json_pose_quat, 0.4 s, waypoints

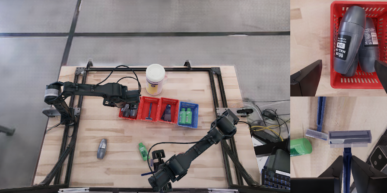R -285 -39 84, -5 34 -94, -98 -19 -1, 9. L 66 139 115, 19 -3 -98, -15 -99 0, 64. Camera -302 3 1050, 41 1 -91, 0 -100 -1
{"right": {"position": [-0.285, -0.039, 0.084], "rotation": [0.115, -0.760, 0.627, 0.129], "gripper": 0.009}, "left": {"position": [0.066, 0.139, 0.115], "rotation": [0.006, 0.993, -0.074, 0.095], "gripper": 0.064}}

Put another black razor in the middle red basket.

{"right": {"position": [-0.285, -0.039, 0.094], "rotation": [0.115, -0.760, 0.626, 0.130], "gripper": 0.000}, "left": {"position": [0.066, 0.140, 0.119], "rotation": [0.007, 0.993, -0.073, 0.096]}}
